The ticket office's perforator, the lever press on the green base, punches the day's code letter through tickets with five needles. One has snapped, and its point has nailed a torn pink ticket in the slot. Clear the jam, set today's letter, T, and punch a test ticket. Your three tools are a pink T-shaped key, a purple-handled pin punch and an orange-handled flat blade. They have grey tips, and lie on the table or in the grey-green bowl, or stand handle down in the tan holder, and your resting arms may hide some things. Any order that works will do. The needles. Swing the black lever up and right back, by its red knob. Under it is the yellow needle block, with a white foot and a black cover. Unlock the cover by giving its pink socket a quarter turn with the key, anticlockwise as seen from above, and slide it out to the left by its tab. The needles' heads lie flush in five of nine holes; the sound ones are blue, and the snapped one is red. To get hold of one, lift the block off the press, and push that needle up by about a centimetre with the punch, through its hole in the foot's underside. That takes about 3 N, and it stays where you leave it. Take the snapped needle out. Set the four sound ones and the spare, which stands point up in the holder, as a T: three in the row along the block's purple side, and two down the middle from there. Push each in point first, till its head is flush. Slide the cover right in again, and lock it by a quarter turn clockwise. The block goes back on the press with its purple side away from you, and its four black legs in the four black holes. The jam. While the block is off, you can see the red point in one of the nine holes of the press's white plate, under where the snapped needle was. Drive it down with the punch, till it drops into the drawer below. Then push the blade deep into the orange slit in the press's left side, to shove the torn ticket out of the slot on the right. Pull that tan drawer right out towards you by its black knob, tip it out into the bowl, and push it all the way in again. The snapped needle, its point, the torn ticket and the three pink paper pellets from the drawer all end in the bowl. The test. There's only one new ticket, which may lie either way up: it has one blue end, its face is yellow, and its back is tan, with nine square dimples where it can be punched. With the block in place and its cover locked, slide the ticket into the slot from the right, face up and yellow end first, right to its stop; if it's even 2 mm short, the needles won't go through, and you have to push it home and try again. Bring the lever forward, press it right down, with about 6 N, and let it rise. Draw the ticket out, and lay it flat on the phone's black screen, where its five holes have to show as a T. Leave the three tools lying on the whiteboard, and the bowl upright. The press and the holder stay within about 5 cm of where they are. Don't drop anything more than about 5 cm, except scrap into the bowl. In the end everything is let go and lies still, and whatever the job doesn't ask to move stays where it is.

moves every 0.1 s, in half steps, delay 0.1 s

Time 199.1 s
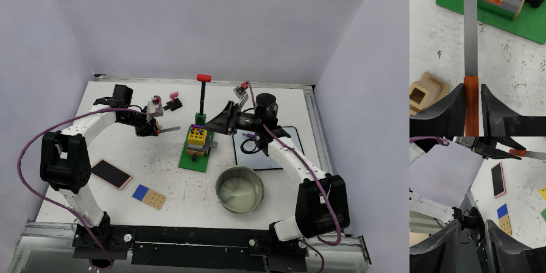C558 R500669367406515532527587541025 L451711388573567512512504401016

L507532503496544498490
L507528514495542496490
L507534510493538497490
L504530499491532497490
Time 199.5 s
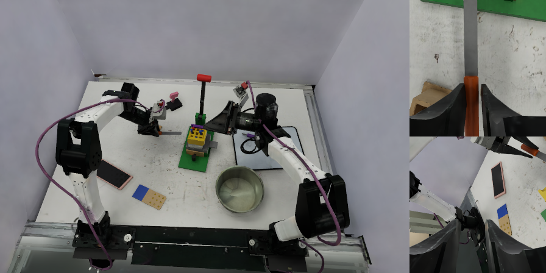C558 R500669367406514532527587541025 L451718391571570498494503400016

L503522498492526496490
L503514498495522496490
L508506495494516494490
L516500492494512494490
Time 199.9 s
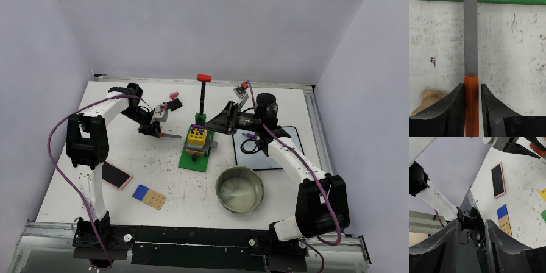C558 R500669368406514532527587541025 L451722392569571490484502401016

L521496488495508492490
L527494490495506492490
L528494489495506492490
L529494490495506492490
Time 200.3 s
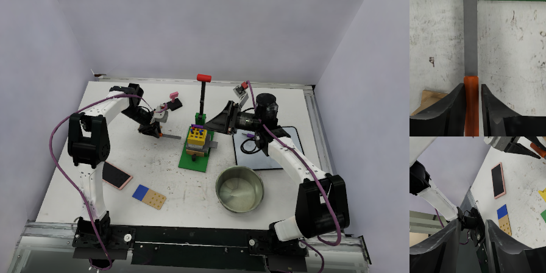C558 R500669368406514532527587541025 L451722392569572489483501401016

L527494490495504492490
L522494493495504492490
L517494493495502492490
L516494492495502492490
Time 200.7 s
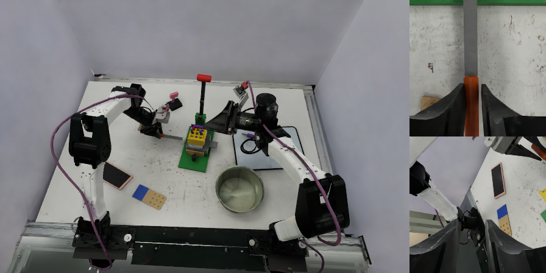C558 R500669368406514532527587541025 L452722391569572488482501402016

L516494492495502492490
L516494495495502492490
L516494495495502492490
L512494497496500493490
L508494495497500495490
L505494497
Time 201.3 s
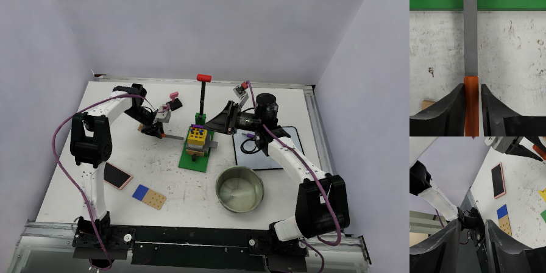C558 R500669368406514532527587541025 L454722391570570487481500402016

L503496498
hold
hold
hold
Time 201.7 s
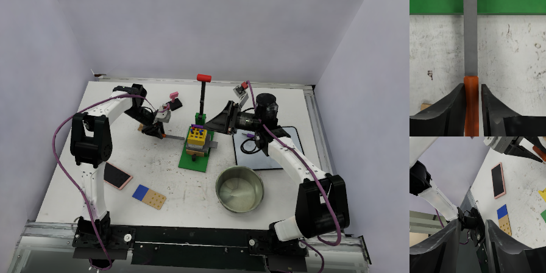C558 R500669368406514532527587541025 L455722391571569486481499402016

hold
L497490499506502501490
L497482499508504502490
L503482498508504502490
L509482496508504502490
L509482496508504502490
L512482497508502502490
L511482498508500502490
L506482498507500500490
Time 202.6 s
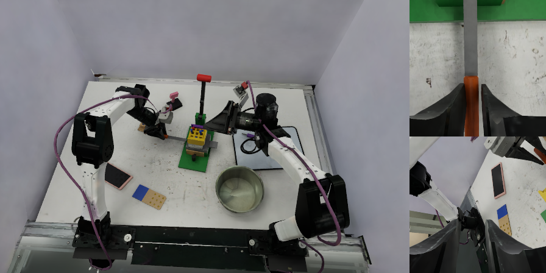C558 R500669368406514532527587541025 L457722390571569484479499402016

L503482501508498502490
L497482499508498502490
L496482501507498500490
L494482499507500500490
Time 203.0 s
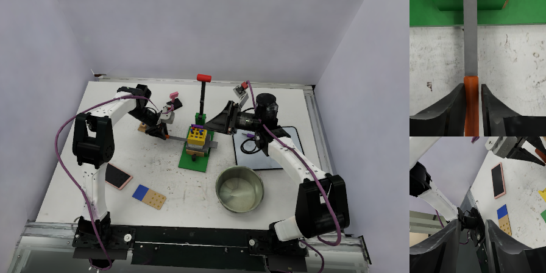C558 R500669368406514532527587541025 L458722389571569484479499402016

L496480501507500500490
L496482501506500501490
L497488502
L496498501
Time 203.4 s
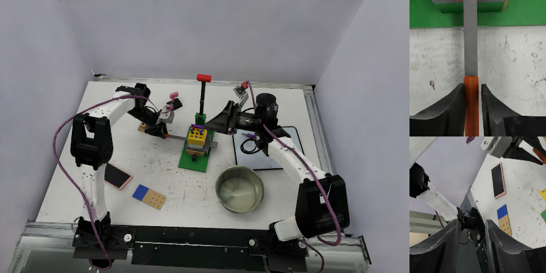C558 R500669368406514532527587541025 L458719390571569487479502402016

L496506501
L496508501
L496508501
L496508501
L496508501
L497506499
L497506499
L499506498
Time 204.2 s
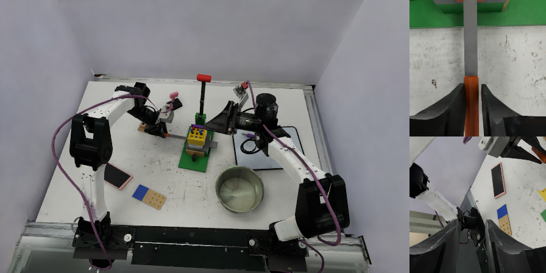C558 R500669368406514532527587541025 L458719390571569487479503402016

L499506498
L487506502501500502490
L476508504
L472508504502500503490
L473508503
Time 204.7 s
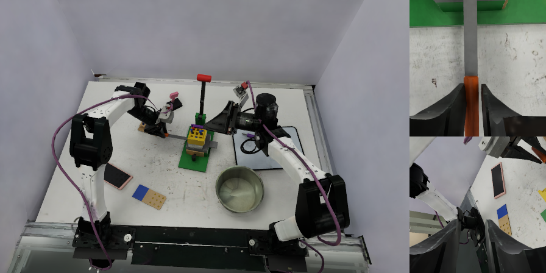C558 R500669368406514532527587541025 L457719390570570487478504402016

L482508502
L496506498
L506506494
L510506493
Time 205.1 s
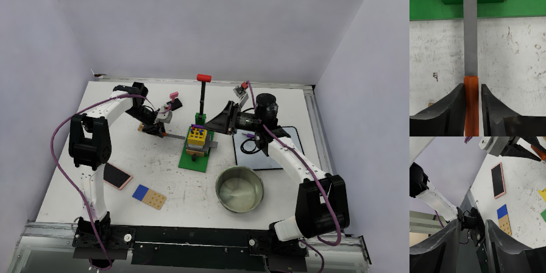C558 R500669368406514532527587541025 L456719390569571488479504402016

L514504493
L515500497
L513498498
L512496500
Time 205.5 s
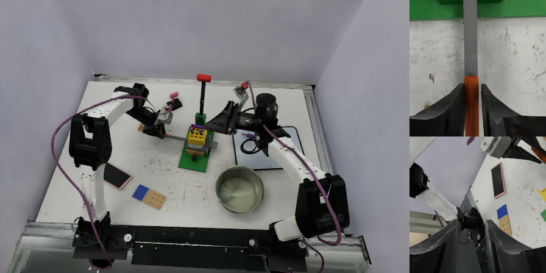C558 R500669368406514532527587541025 L456720389569571487478503402016

L506496501
L504496502
L504496499
L504496499
L504496499
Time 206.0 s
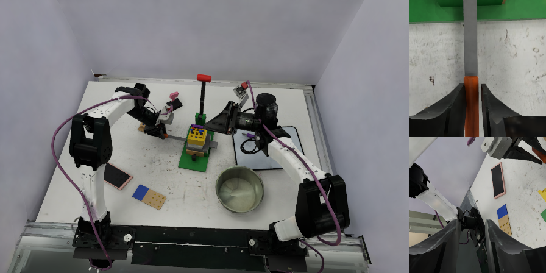C558 R500669368406514532527587541025 L457720389569571487479503402016

L503494501
L502492503
L501492502
L501492502
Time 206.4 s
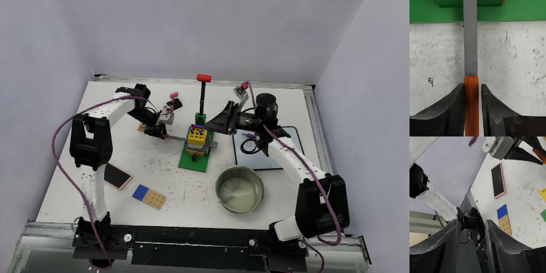C558 R500669368406514532527587541025 L457721389569571487479502402016

L501492502
L501494502
L501496502
hold
hold
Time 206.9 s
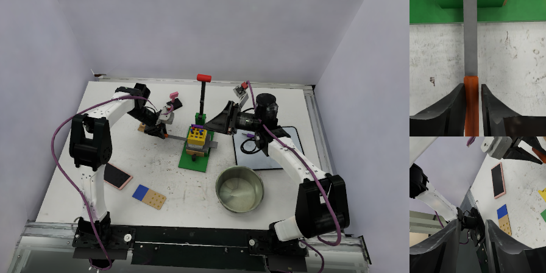C558 R500669368406514532527587541025 L457720390569571488479503402016

hold
L488498503
L480498506502498499490
L471496507
L477498505
L485498503
L494498502
L503496498
L507498496
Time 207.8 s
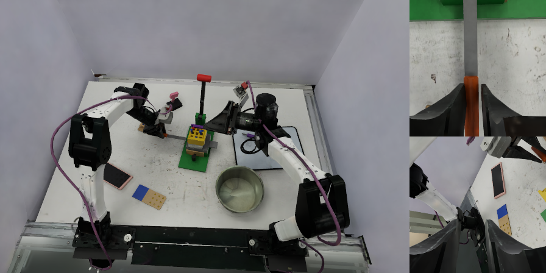C558 R500669368406514532527587541025 L456720390569571488480504402016

L511498495
L509500496
L508502495
L505502497
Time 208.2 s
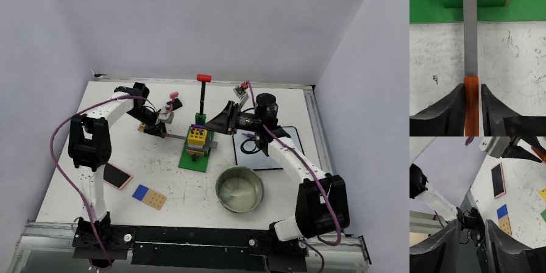C558 R500669368406514532527587541025 L457719390570571489480505402016

hold
hold
hold
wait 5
L504500499503500501490
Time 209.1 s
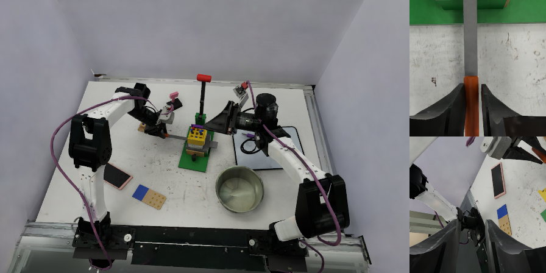C558 R500669368406514532527587541025 L458719390570571489480504402016

L509498496
L511498498
L515496497506500501490
L518498498506500501490
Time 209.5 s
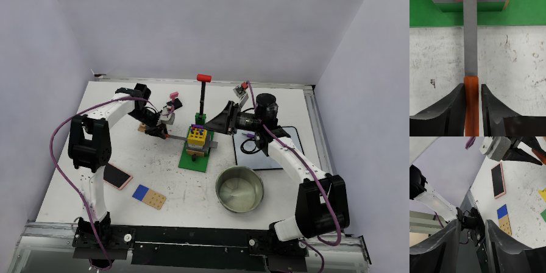C558 R500669368406514532527587541025 L459719389570571489480505402016

L513500498
L511498502
L508498504
L504498502
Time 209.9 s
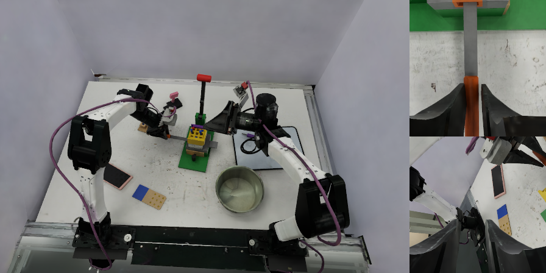C558 R500669368406514532527587541025 L460719389569572490480506402016

hold
L504498502
hold
hold
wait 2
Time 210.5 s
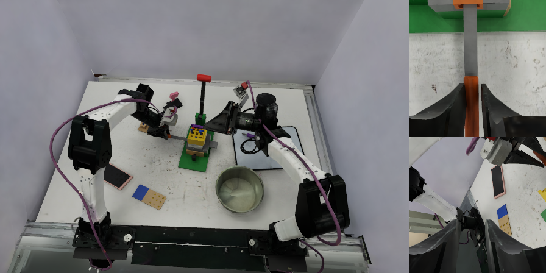C558 R500669368406514532527587541025 L461719389569572491480506402016

hold
hold
R502512503506496494540 L515498497503498501490
R507524507514492488540 L531498496
R512542511525484479540 L545498492
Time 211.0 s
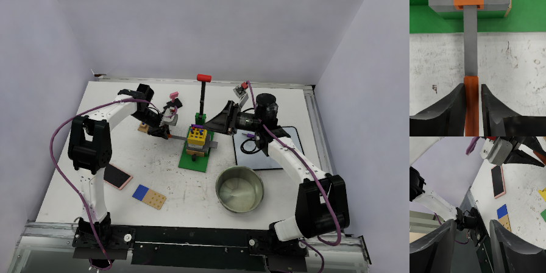C558 R500670367406515532528586542064 L462719388569572491481507402016

R517556518533478474520 L552498492
R521562525540474469516 L552498495
R522560526546470468506 L549498494502496499490
R521558522548468468500 L549498494
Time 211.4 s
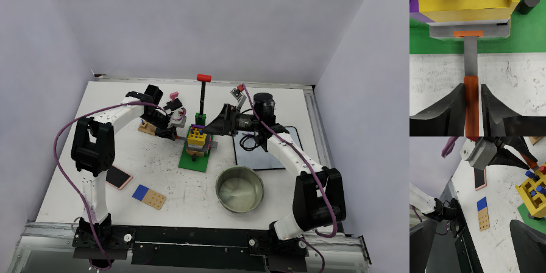C558 R503680370407525527536576555083 L470719387568573491480507402016

R522558519548466468500 L552498495
R524560518548466468500 L535498499
R525562520546466468500 L523498502
R526560521546466468500 L493496507
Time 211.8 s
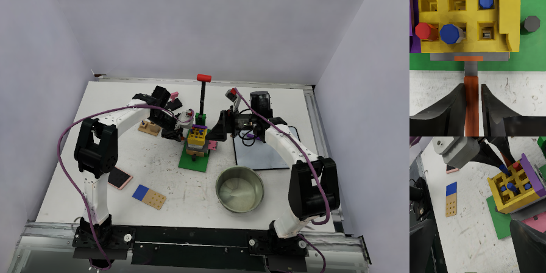C558 R505688373408534521538559571083 L475719386568573492482507402016

R527562523546468468500 L470498513
R529564526547470466500 L448498515
R529566526547470466500 L432498516
R530564531547470466500 L416500517
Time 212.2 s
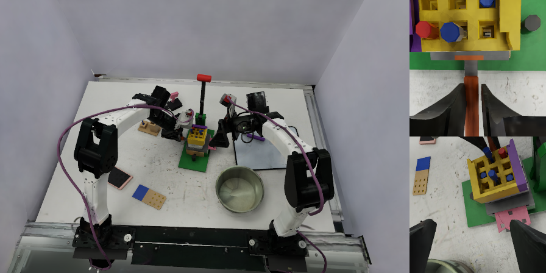C558 R509698375412546515533535587083 L472719387568573493482508402016

R528562532547470466500 L413500514
R526560533546470468500 L426500511
R524554532542472470500 L438500507
R516542528536476474500 L452500507
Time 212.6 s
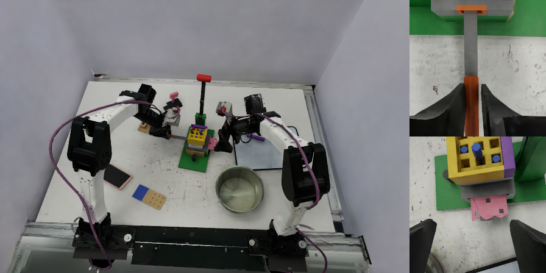C558 R513708378418556515526513596083 L460719389568573494483507402016

R509524521525482484500 L460500505
R505512516516488492500 L466498503
R499504510508492497500 L472498504
R497504507503494498500 L477492505
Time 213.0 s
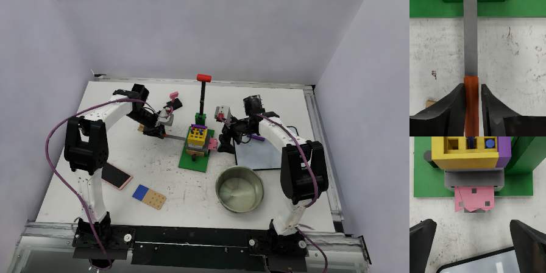C558 R515710380422560516521501598083 L455719389567574493482508402016

R496502505 L483486507
R496502505 L487480506
R496500505 L487478506
R496498505 L486478504
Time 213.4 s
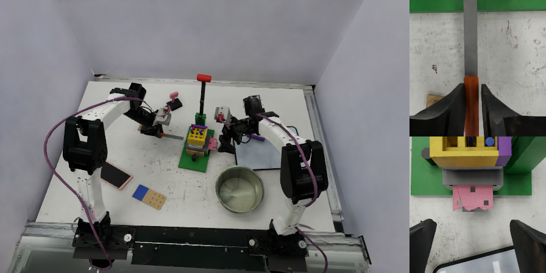C558 R515711381422561516520500598083 L453718390567574493481508402016

R497496502 L489482505
R496494501 L491488504
R496496498 L492492503
R496496498 L493492504
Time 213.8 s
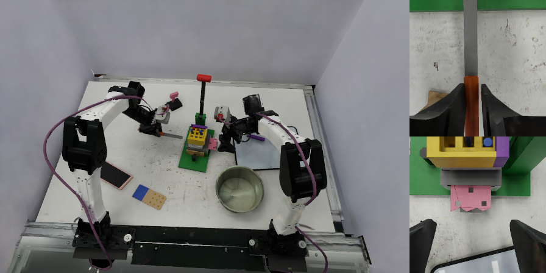C558 R515711381422561516520500598083 L453716390567574493481508402016

R496498498 L493492504
R496498498 L494492506
L494494506
hold
